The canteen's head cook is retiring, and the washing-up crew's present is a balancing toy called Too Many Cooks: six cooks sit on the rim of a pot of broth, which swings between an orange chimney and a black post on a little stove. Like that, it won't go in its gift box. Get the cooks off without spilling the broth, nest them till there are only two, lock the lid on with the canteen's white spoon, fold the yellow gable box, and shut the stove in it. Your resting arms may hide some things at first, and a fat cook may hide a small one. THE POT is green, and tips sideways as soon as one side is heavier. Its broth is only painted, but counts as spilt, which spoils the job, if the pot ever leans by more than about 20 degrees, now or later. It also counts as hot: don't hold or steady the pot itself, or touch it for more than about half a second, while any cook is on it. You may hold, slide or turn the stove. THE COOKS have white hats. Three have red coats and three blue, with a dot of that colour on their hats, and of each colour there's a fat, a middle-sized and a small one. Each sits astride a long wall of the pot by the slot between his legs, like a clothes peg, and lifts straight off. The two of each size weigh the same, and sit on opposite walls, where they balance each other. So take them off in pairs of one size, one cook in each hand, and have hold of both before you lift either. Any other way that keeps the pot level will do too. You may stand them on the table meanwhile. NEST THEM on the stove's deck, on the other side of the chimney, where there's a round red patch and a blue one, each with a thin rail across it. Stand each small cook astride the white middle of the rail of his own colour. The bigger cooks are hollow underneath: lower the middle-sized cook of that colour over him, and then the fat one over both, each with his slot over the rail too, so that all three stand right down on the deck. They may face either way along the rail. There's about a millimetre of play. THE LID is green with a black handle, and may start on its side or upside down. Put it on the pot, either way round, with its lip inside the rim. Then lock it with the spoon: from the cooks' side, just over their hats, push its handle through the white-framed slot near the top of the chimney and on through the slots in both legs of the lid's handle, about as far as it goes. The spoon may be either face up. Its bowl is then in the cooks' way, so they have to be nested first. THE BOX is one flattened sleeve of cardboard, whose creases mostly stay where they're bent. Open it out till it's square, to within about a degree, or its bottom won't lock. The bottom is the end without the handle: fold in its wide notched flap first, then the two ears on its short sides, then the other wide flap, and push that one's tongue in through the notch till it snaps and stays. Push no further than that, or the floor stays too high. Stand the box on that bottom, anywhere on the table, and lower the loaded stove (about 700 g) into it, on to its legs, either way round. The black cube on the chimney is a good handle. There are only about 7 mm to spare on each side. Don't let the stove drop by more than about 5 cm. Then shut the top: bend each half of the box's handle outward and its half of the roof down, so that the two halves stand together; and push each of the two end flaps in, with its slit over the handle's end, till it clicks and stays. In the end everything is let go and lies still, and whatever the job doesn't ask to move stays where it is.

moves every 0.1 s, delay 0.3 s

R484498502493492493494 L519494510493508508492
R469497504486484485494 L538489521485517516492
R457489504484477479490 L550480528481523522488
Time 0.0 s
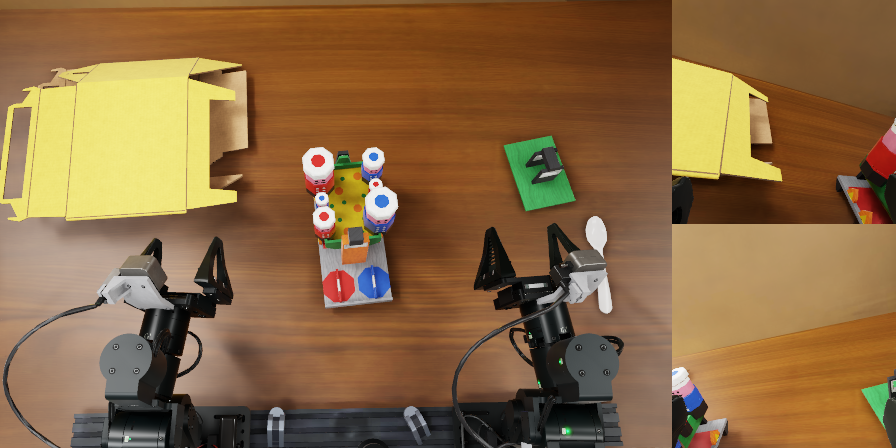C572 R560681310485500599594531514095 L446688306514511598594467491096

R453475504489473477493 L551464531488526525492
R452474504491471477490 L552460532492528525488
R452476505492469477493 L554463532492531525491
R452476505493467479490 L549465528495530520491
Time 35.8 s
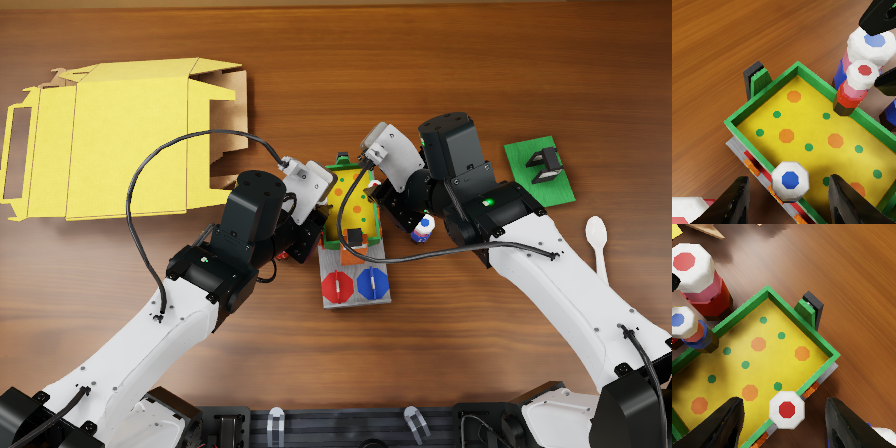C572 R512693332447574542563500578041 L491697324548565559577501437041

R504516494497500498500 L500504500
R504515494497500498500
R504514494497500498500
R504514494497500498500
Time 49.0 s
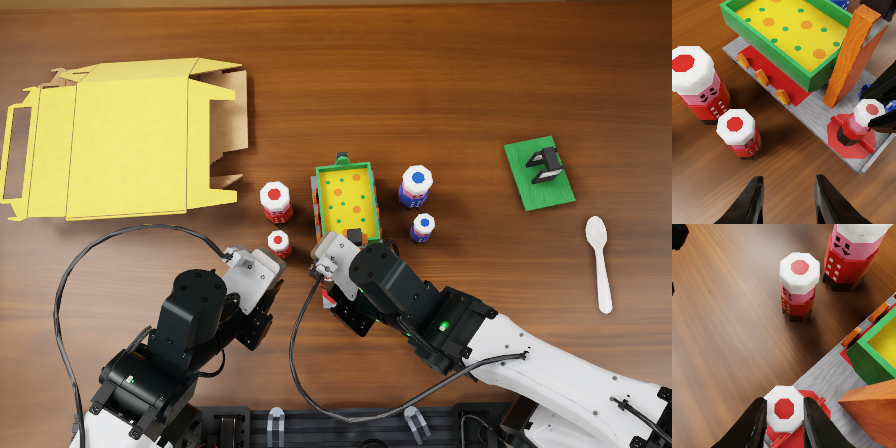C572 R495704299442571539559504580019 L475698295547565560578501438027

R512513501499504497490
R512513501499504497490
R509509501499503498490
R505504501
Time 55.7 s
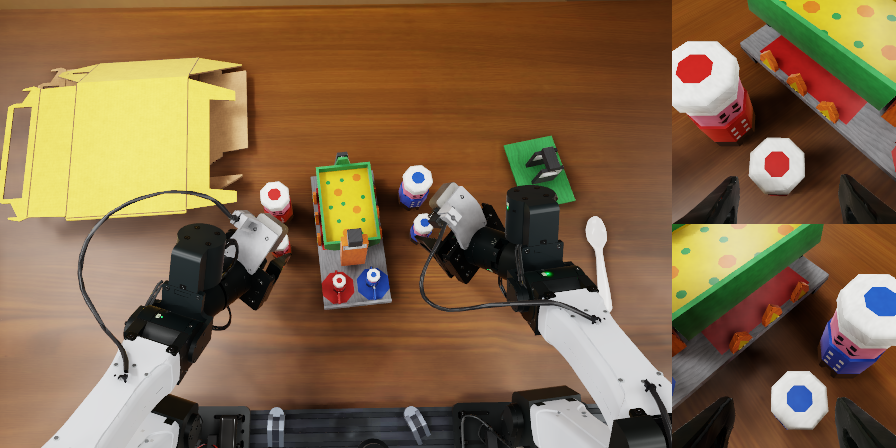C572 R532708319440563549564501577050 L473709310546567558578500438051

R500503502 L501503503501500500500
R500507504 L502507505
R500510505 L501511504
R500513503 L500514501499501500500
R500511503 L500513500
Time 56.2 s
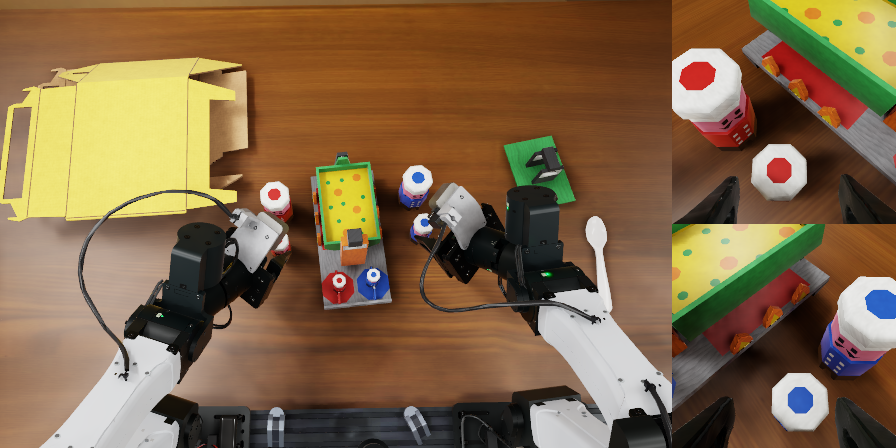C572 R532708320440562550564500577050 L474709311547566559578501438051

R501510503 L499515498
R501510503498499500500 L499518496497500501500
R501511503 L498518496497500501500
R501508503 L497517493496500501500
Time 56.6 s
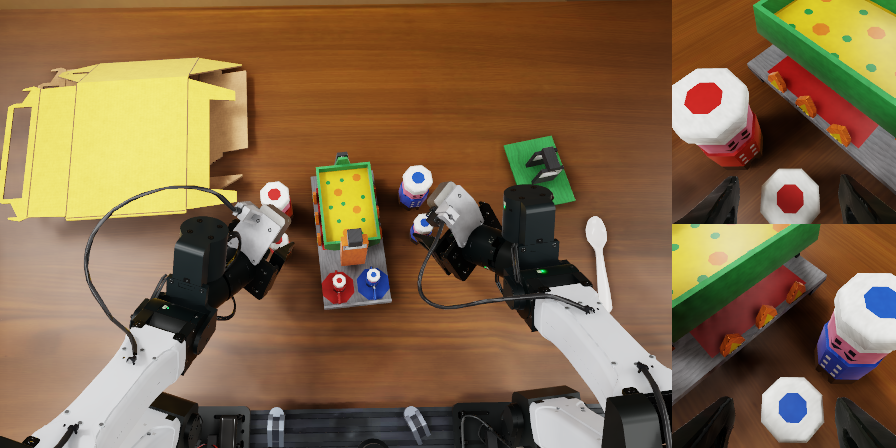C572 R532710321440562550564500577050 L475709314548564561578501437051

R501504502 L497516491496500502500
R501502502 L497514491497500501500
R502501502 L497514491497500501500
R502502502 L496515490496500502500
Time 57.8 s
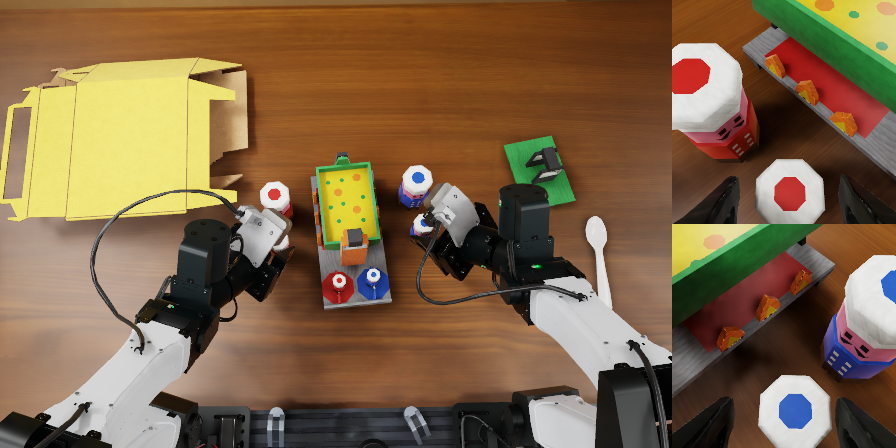C572 R531714321439563547562502578050 L474714314547565559578501437051

R501498502
R500498502
R500498501
R500498501
R500498501
R500498501
R500498501
R500498501
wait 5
R500500500501500500473 L500499501500500500472
R500500500501500500473 L500499501500500500472
R500500500500500500487 L500499501501500500487
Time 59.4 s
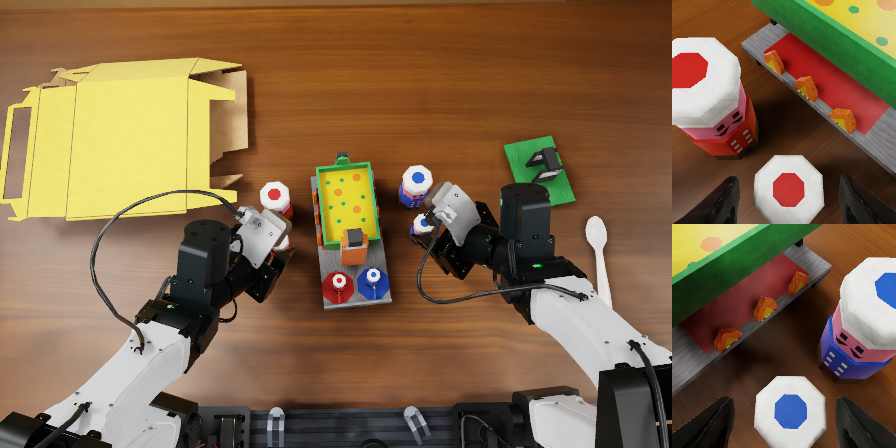C572 R531713322439563547562502578050 L474714313547566559578500437051

R500500500500500500493 L500499501501500500493
R500500500501500500493 L500499501501500500493
R500500500500500500493 L500499501501500500493
R499481503503500500490 L504479503503501499490
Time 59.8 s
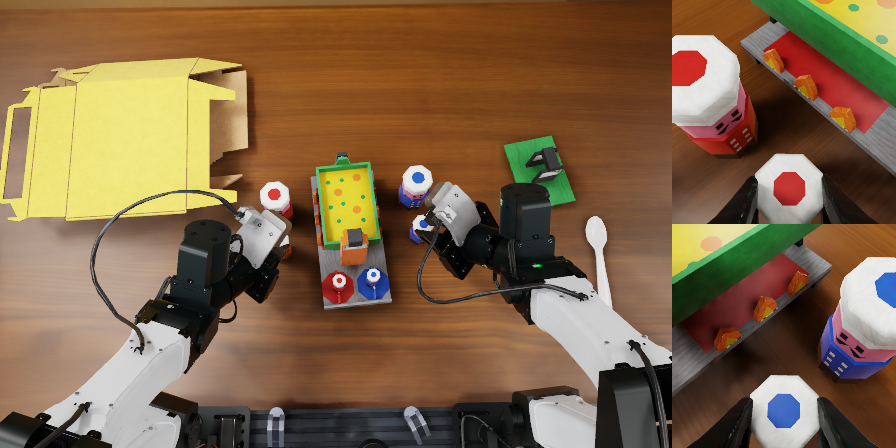C572 R531713322439563548562502578032 L474714313547566559578500437031

R499461507505500501490 L508460504506503499490
R494446501507499501490 L511445500506502498490
R490442493507498501490 L514434501509502497504
R490447480504498501490 L515432493508501497500
R491450476 L513435488506499497490
R492452477 L514438485505498497490
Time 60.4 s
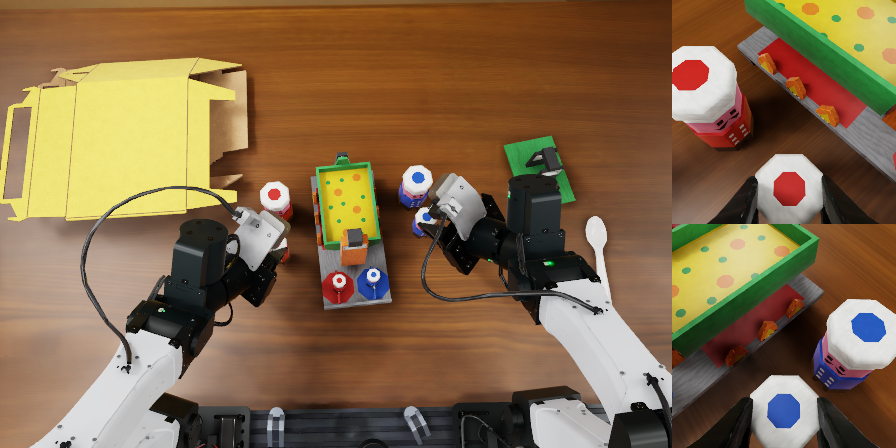C572 R531700321438561549562499579031 L475705310548566557576500435031

R493455478 L515440485505497496490
R492477476499503500490 L525454482504496496490
R492497474497504500490 L534466479504495495504
R494507480496504500490 L540482483501493496500
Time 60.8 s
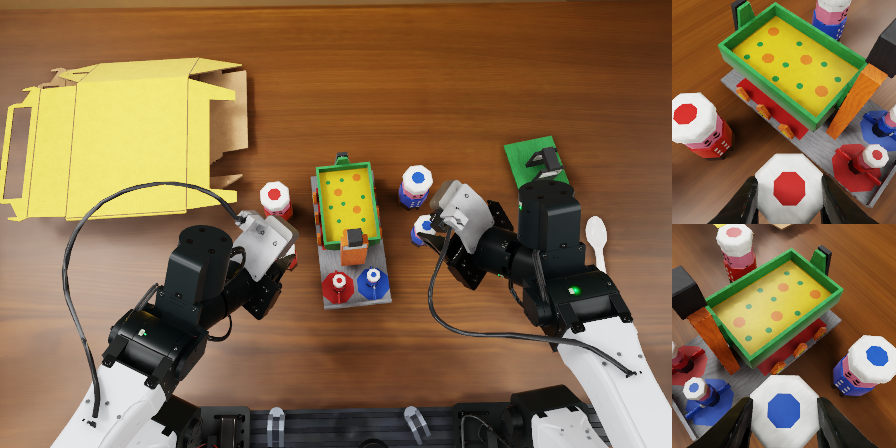C572 R528685311436560548559499581031 L480690302551566556574500432031

R498513485495505499490 L539490491500490498490
R503519494492506498490 L526498509501487498490
R507521500492507497490 L514507521501486499490
R507519502493506497490 L503510521502488498504
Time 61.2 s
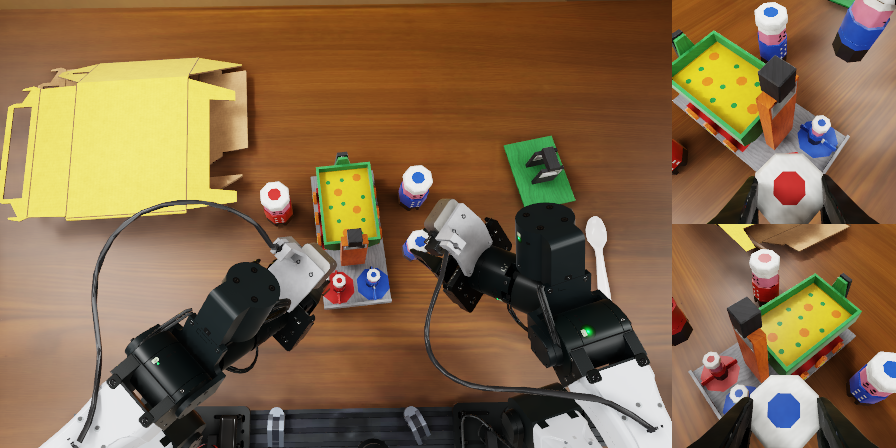C572 R525680304435558549558497581031 L494686292555565553570499428031

R505518500494504497490 L499513513502493498500
R504516499494503498490 L496514507501495500490
R504516499494503498490 L495511505501496501490
R504515499495503498490 L497505506501496501490
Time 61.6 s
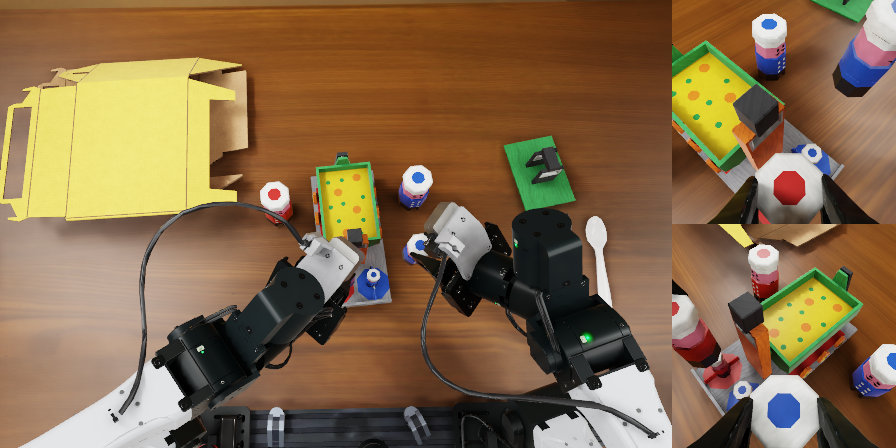C572 R525681304436559550560498580031 L499689296553563558575498434031

R503514498495503498490 L497503505501496501504
R503512499496503498490 L497501506501496501500
R502508500497502499490 L497501505501496501490
R501504500 L497501505501496501490
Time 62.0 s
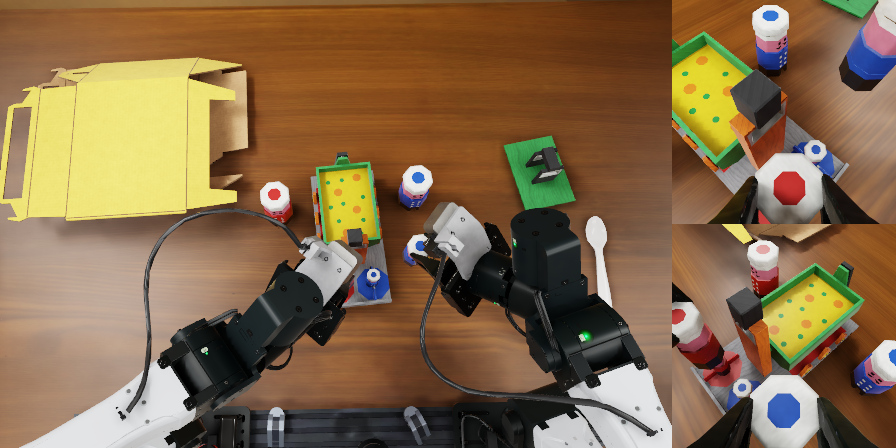C572 R525683304437560549561500579031 L499692296552563558575498434031

L497501505501496501490
L498501504501497500504
L498500503
L499500501500499500490
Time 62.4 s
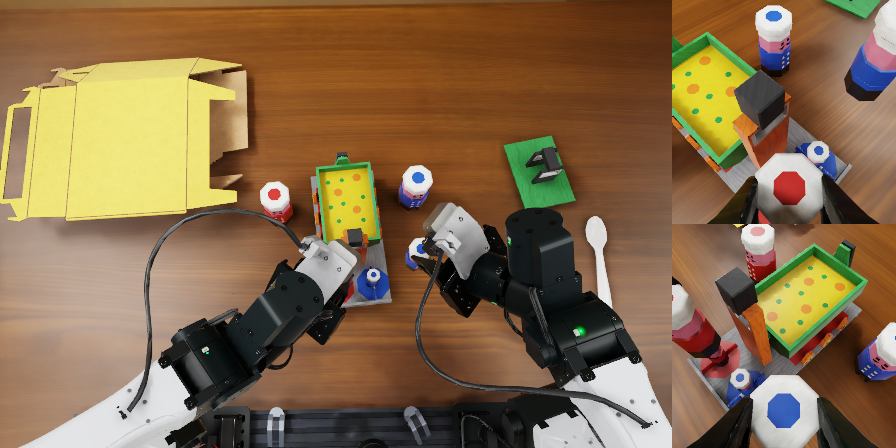C572 R526685304439563548563502578031 L498692297551563559576499435031

hold
hold
L500500500500500500504
hold
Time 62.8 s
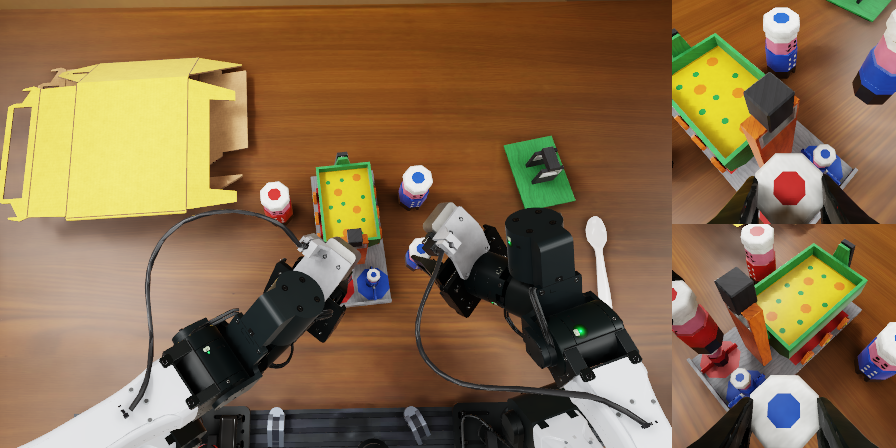C572 R526685304439563548563502578031 L498692297550562560577499437031

L500501499499500500490
L499503499
L499504498498500501490
L499505498497500501504
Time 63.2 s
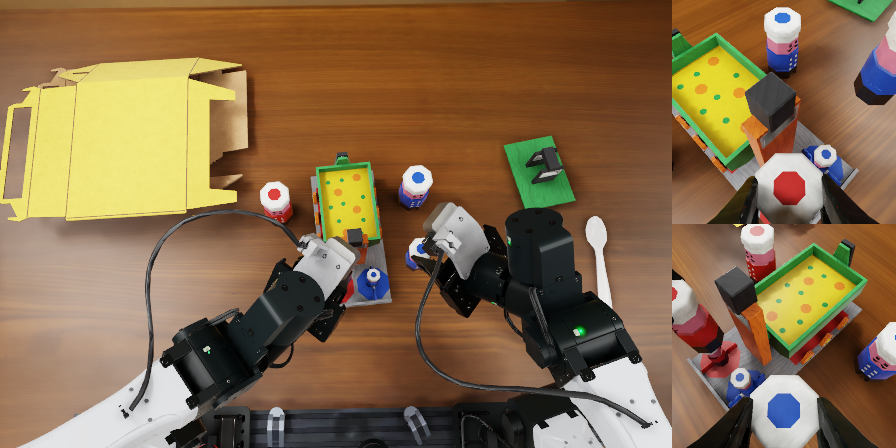C572 R526685304439563548563502578031 L498692297550562560578499437031

L499504498
L501501499499501500490
hold
hold
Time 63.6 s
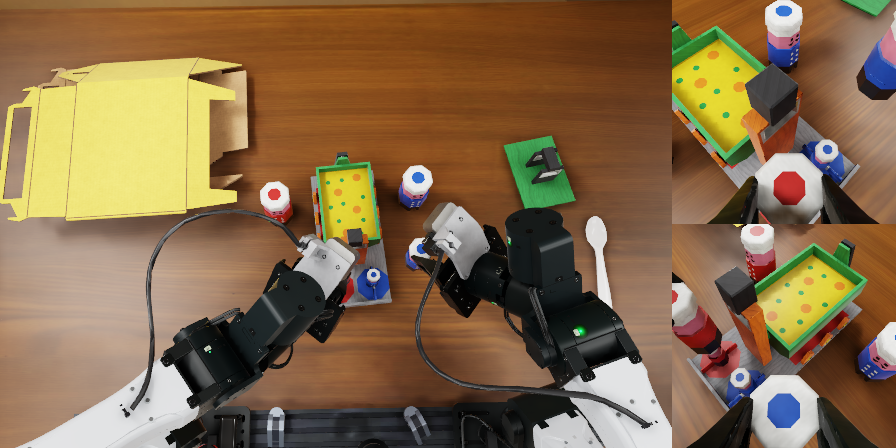C572 R526685304439563548563502578031 L497693297549564560578499437031

L501500499499501500504
hold
L501499499500501500490
L502498499
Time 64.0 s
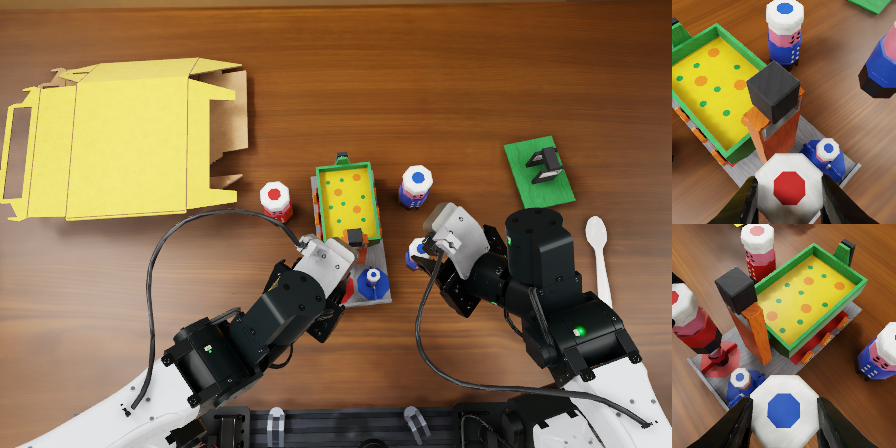C572 R526685304439563548563502578031 L497693297548564560578499438031

L501498500
L501498500500501499504
L501498499
L501498500500500499490
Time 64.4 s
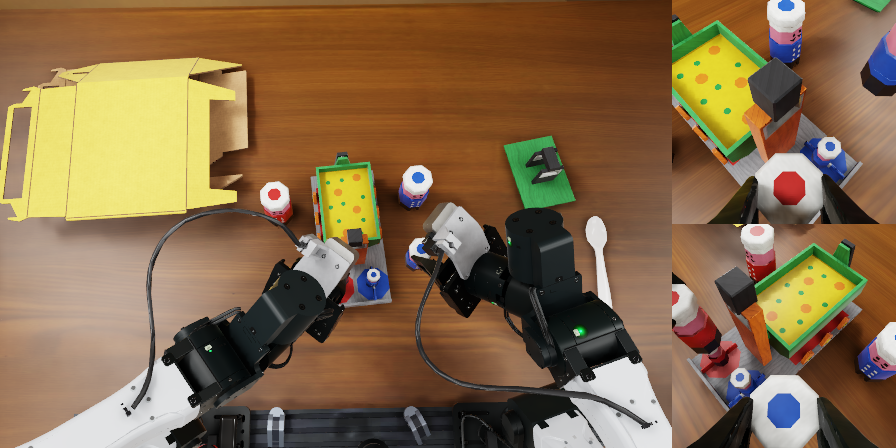C572 R526685304439563548563502578031 L497693297548564559578499438031

L501498500
L500498500
L500498500501500500504
L500498500
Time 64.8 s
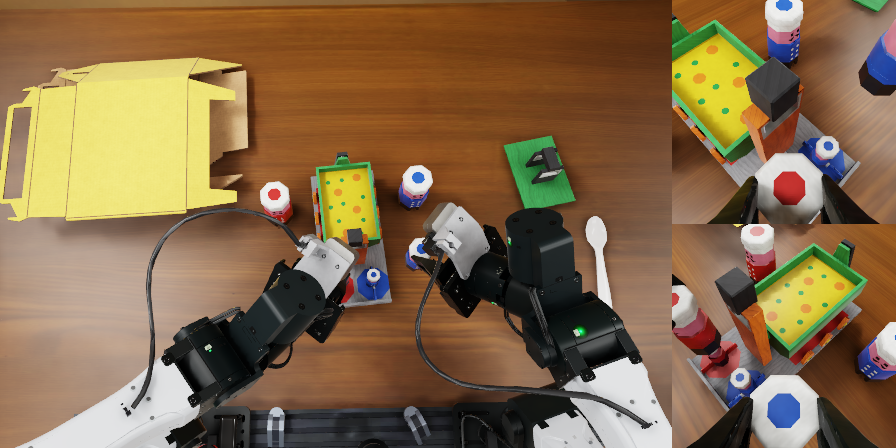C572 R526685304439563548563502578031 L497693297549565559578498437031

L501498500501500500490
L501498500
hold
L500498500500500499504
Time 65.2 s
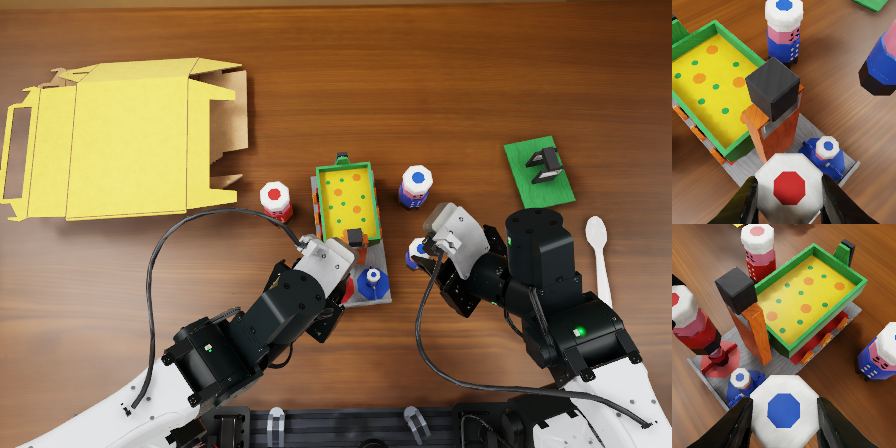C572 R526685304439563548563502578031 L497693297549565559578498437031

hold
L501498500500500500490
hold
hold
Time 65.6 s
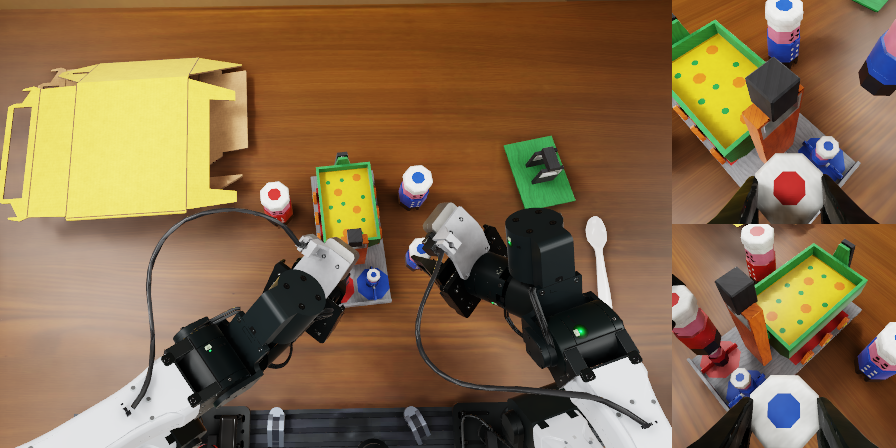C572 R526685304439563548563502578031 L497693297549564559578498437031

L501499501500500500504
L501499501
L501501501500501501490
L502504501499501501490
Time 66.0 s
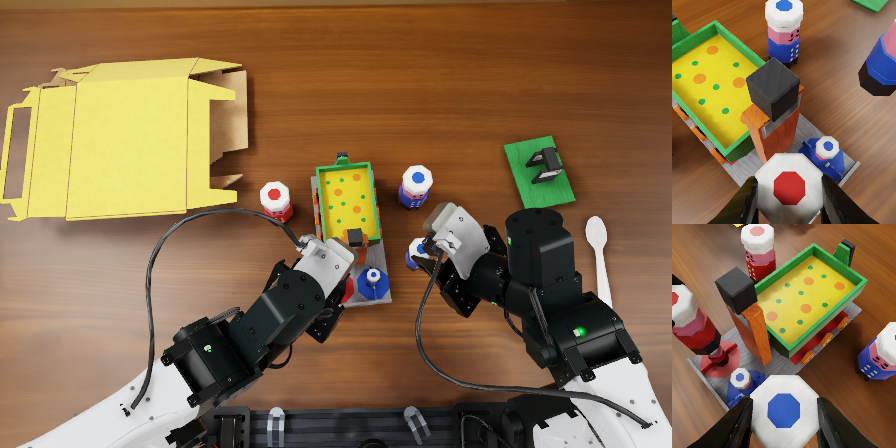C572 R526685304439563548563502578031 L497693297549564559578498437031

L502507500499501502490
L502509500498501503504
L501506501
L501504501499500501490
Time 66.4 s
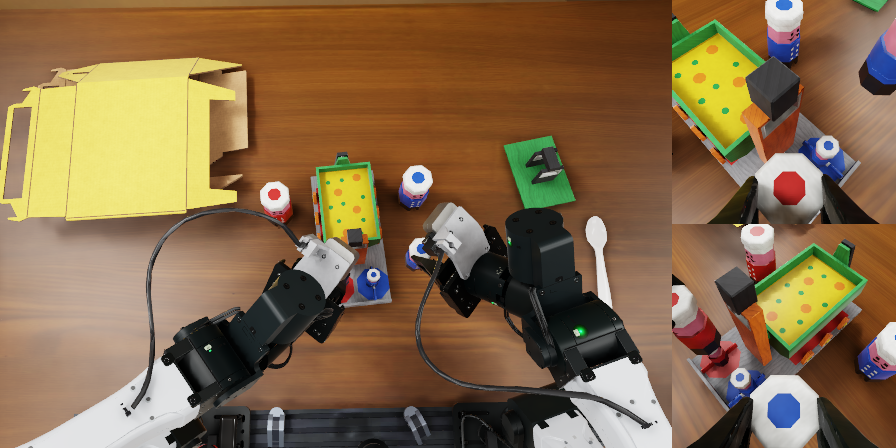C572 R526685304439563548563502578031 L497694297548565559578499437031

L501502500
L502502500
L501502501500500501504
L501502501
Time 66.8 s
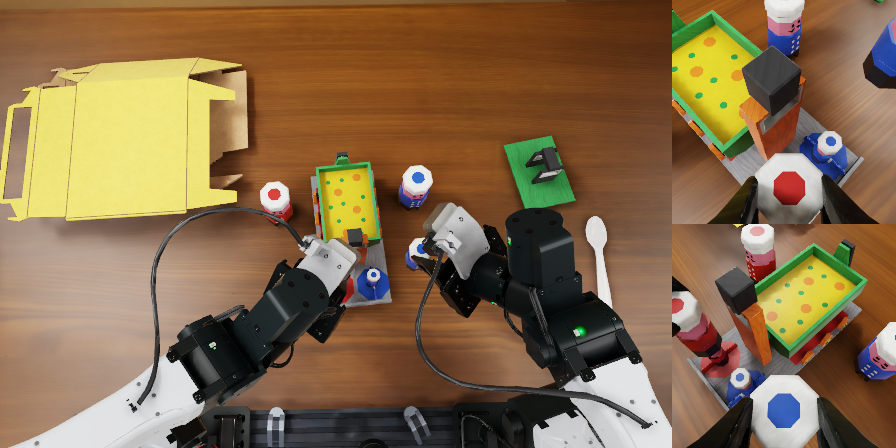C572 R526685304439563548563502578031 L497695297547566558578499437031

L501501501500500500490
hold
L501499500500500500504
hold
